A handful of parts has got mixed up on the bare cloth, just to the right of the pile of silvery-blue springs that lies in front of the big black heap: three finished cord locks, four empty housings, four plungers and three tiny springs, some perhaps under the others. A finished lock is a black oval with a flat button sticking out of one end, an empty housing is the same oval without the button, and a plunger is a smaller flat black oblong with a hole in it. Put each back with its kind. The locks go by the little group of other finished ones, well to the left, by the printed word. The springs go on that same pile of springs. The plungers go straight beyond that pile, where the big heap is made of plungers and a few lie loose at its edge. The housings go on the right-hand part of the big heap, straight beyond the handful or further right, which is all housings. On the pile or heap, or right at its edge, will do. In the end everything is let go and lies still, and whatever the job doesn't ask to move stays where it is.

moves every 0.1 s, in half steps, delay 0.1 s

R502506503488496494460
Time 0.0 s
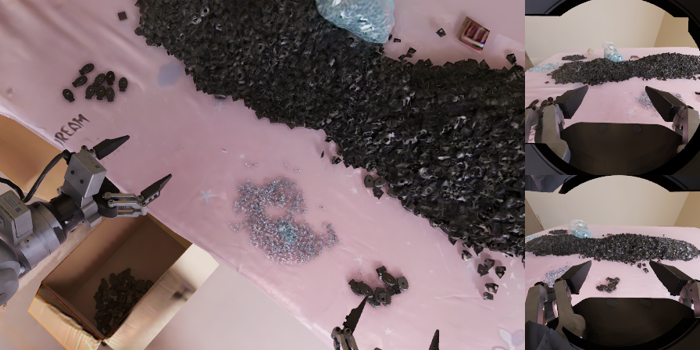C565 R546694295545523586589500454099e473677149 L457703354566526571573498432099e346680236

R505512506476494488460
R506512515462486479460
R506516521450480473460e631510514
R511512524446474471466e668502524
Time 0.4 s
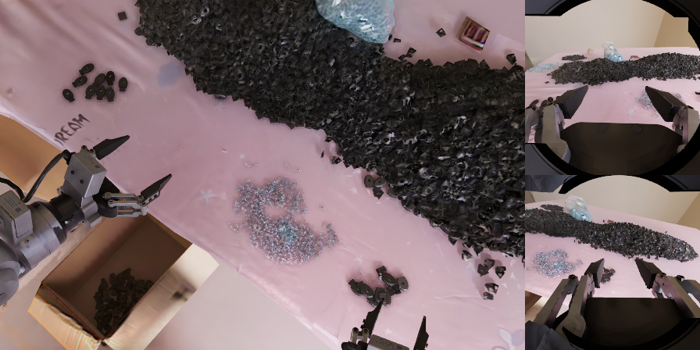C565 R547699296542540582591481462051e487676150 L457703354566526571573498432099e346680236

R515520516442472473479
R506504518470482483493
R515538494449476478500e829246588
R524550492434466472500e775214656
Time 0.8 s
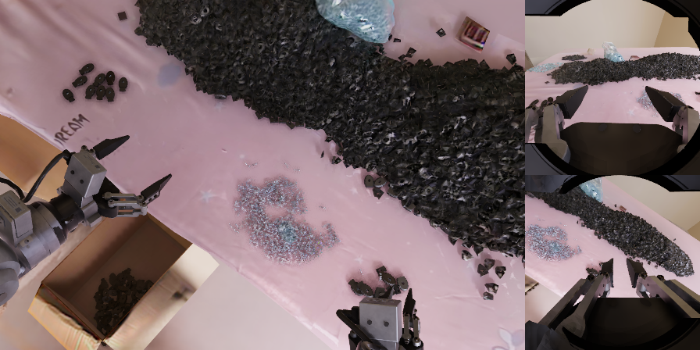C565 R545700303535554576592463484025e532662156 L457703354566526571573498432099e346680236

R543548490429458468500e710198693
R570560477415454464500e663166720
R607568460403446458500e620130740
R646574445393438450500e582116749
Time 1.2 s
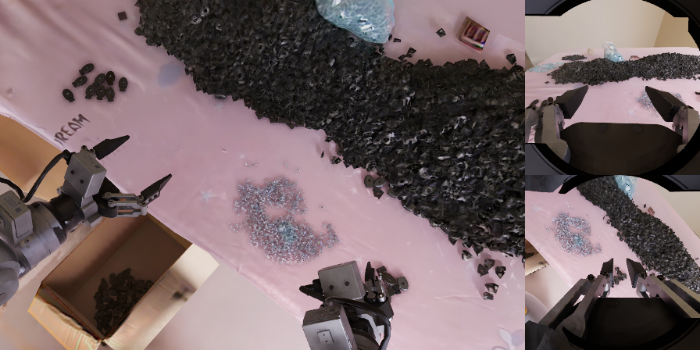C565 R531704313518565573591460513025e561640179 L457703354566526571573498432099e346680236

R684572439388430444500e541110754
R727564432386424438500e497112760
R762550433390420437500e456140751
R781532442400418440500e422198733
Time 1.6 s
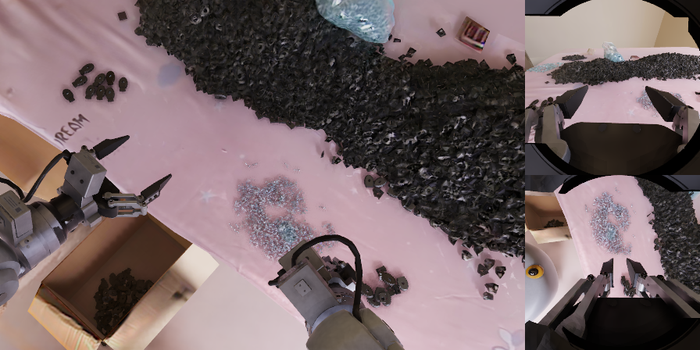C565 R518718315496585552573467559025e569615210 L457703354566526571573498432099e346680236

R771508464417424450500e410290693
R710498490436432468500e416398655
R621500512462454486500e447476602
R553514518483476498500
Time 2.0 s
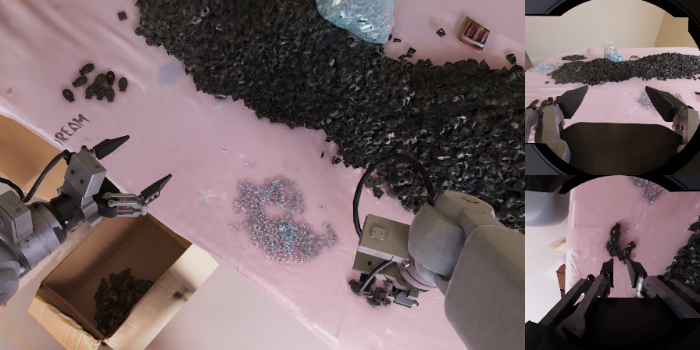C565 R550724309500600507528493596025e559585242 L457703354566526571573498432099e346680236

R515518504491490502500
R508508504
R504500502
hold
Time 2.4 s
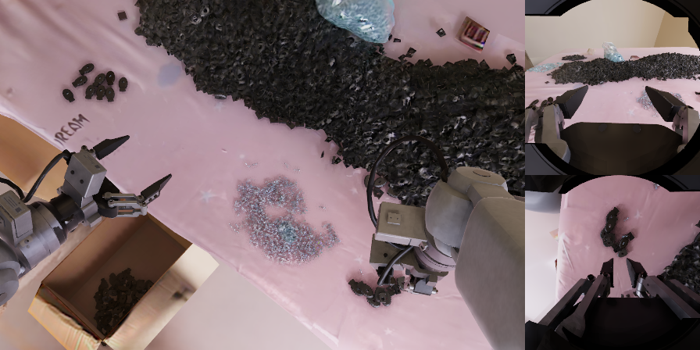C565 R554726310499600501521499598025e556586248 L457703354566526571573498432099e346680236

hold
R492500503500514500491
R483502508500528500491
R468502514500546500493
R456504515500560500500
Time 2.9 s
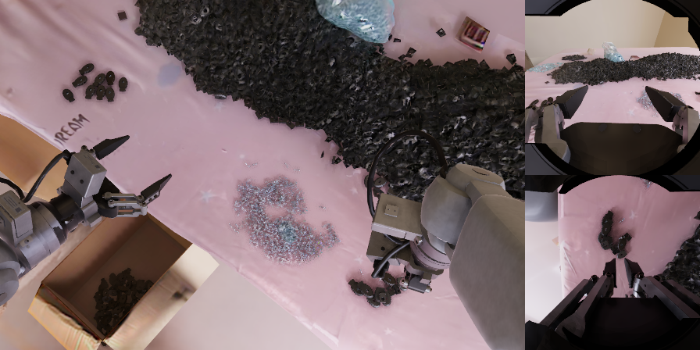C565 R552726311500600501537499593017e556587248 L457703354566526571573498432099e346680236

R450504517501564502500
R450504517501566502500
R456504515501564502500
R455506516501560502500
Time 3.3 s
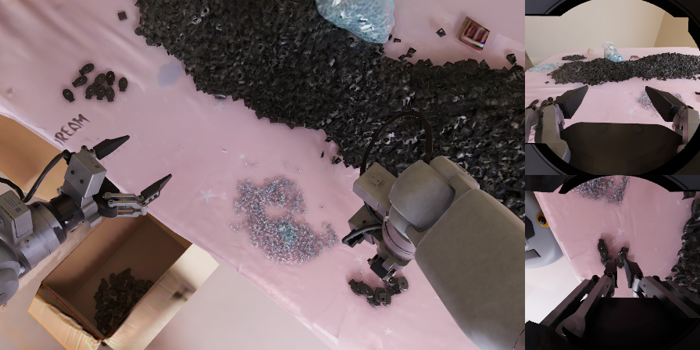C565 R544727316501600502577498564016e557591249 L457703354566526571573498432099e346680236

R470508510499542498500e455464554
R490506503498526497500e464474539
R502504499499512498500
R506500501
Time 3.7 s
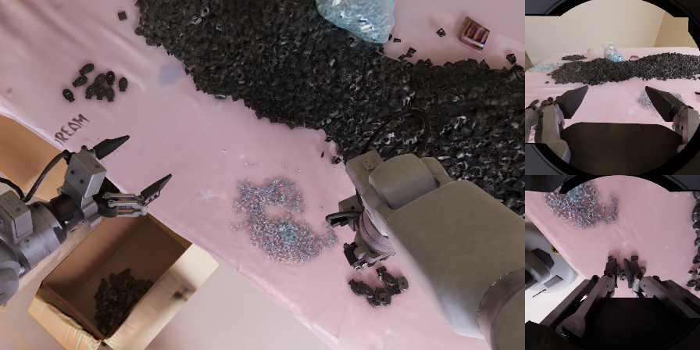C565 R537729319500600501592500540016e551588256 L457703354566526571573498432099e346680236

R505498504
R504498502
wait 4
R501512502500516500500
R501526502500530500500
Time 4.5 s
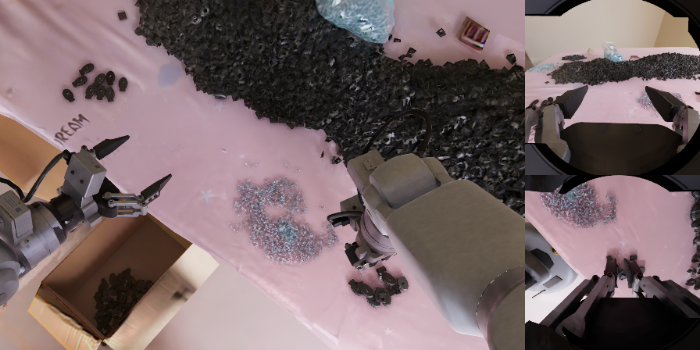C565 R538729319501600501593499538016e551587257 L457703354566526571573498432099e346680236

R499534498500520500500e487512522
R500532497e477502530
R503524498
R505518496
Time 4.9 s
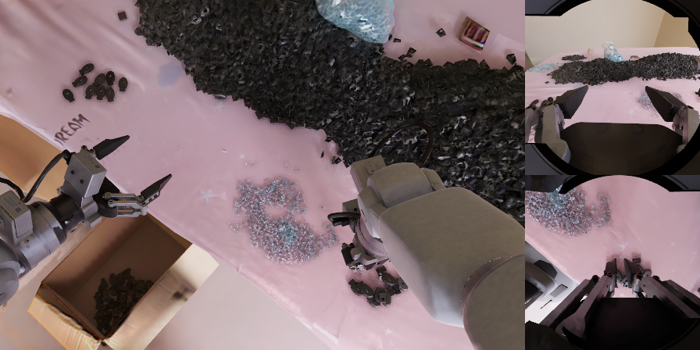C565 R538734320501600502596498528016e548589261 L457703354566526571573498432099e346680236

R500514497e478496521
R499510498e474490525
R504506499
R504504499
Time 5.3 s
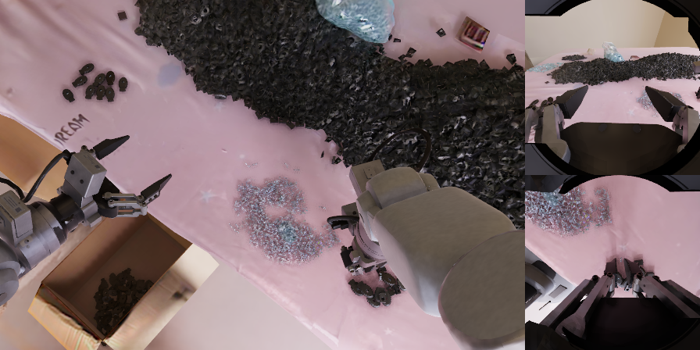C565 R539737319501600501596499528016e545589264 L457703354566526571573498432099e346680236

hold
R496504498e492498509
R496504498e492498509
hold
